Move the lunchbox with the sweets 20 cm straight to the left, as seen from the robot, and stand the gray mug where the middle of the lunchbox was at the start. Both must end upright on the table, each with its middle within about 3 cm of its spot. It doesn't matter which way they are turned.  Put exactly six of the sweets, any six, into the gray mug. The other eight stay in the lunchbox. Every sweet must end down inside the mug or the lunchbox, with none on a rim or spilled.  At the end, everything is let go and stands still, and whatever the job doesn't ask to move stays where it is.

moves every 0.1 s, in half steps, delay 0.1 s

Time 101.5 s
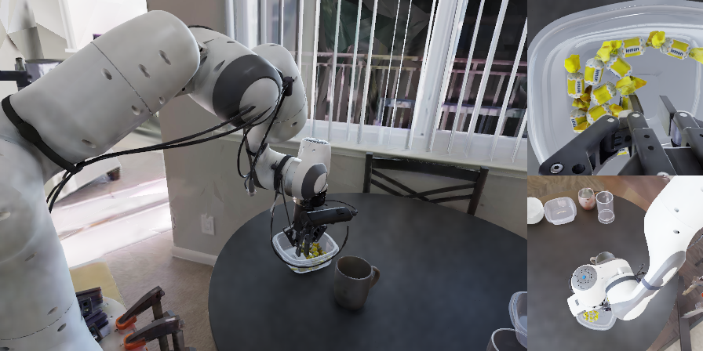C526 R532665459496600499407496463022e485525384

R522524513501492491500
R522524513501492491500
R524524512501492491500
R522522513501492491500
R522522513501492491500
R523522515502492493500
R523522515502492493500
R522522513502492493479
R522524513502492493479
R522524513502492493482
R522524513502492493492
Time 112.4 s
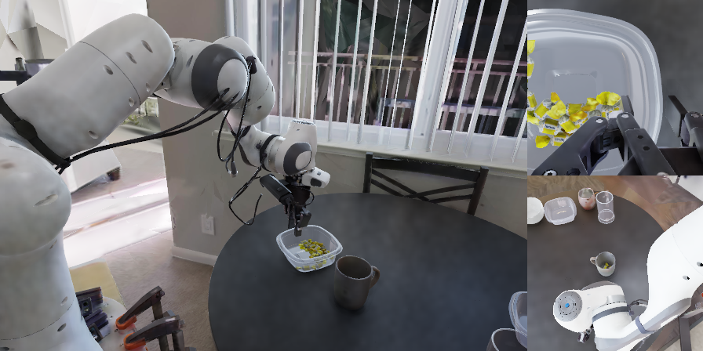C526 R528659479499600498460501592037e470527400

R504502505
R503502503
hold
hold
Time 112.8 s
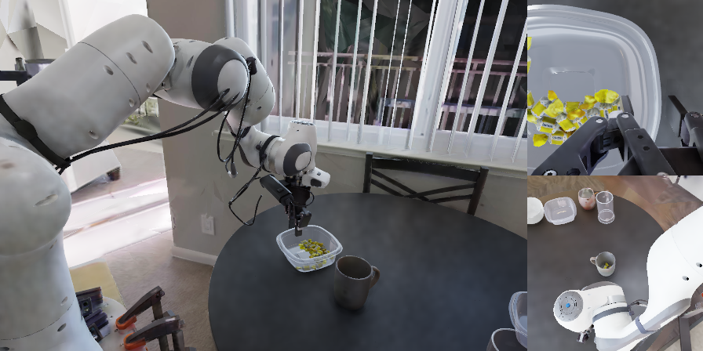C526 R528659479499600499460500592037e470528400

R503500501500500500464
R503502501500500500464
R501502502500500500467
R500502500500500500476
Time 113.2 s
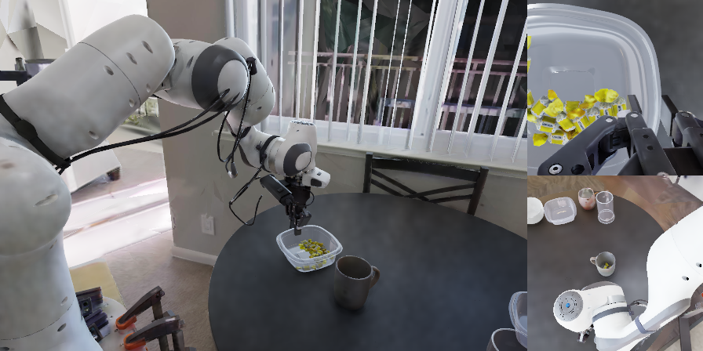C526 R528659479499600499460500592021e470528400

R500500500500500500483
R500500500500500500483
R491490493495500498483
R482480487490500495490
R469474480494500483490
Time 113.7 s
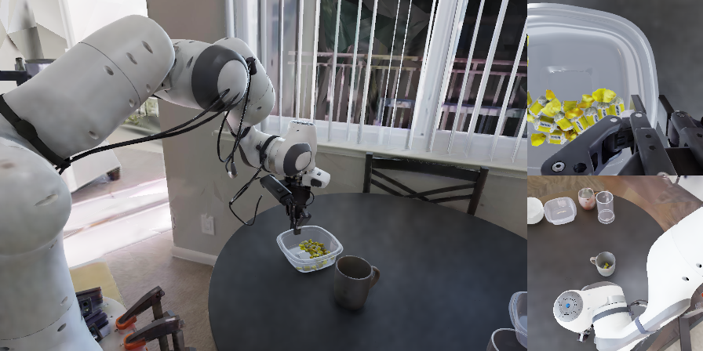C526 R528659480500600499460501592018e470527401

R456468470499498475490
R455464466504496466490
R457460459507496463490
R460460455509496462490
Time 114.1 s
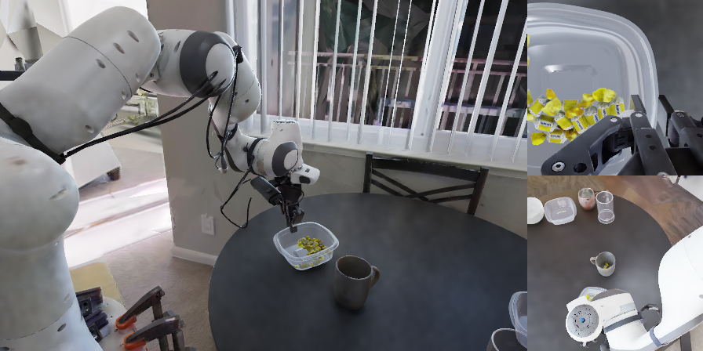C526 R525658481513599501461504592018e463523404

R461460455509496462490
R467464457505498474490
R472472461501498487490
R481476467
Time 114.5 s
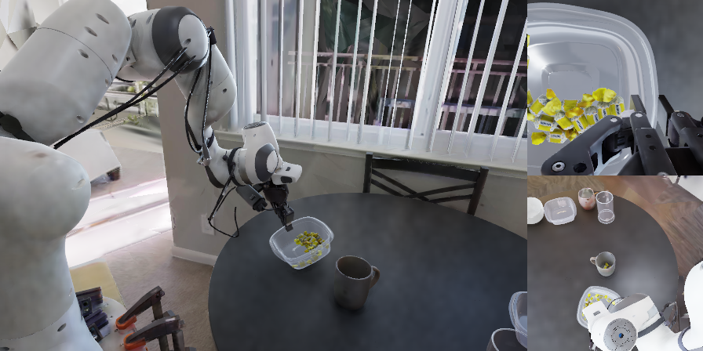C526 R522655479530595506461507592018e452517407

R491478471
R499486475494498513490
R501492480490498525490
R505498485488498535490
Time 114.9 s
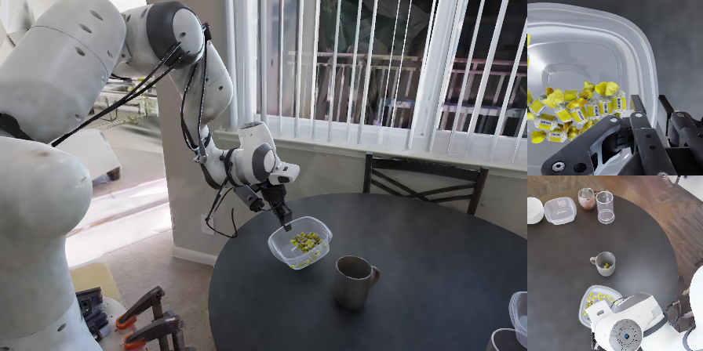C526 R521655477530595505462507592018e452516406

R513498495487498539490
R513500501488498541490
R509506507489496538490
R504514511491496531490
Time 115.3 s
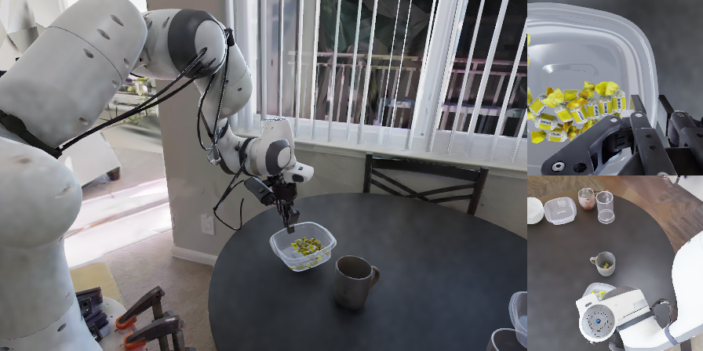C526 R524655475513599498463507593018e461517402

R499520513493494522490
R496524512497494514490
R493524509499494509490
R491518505498494507490
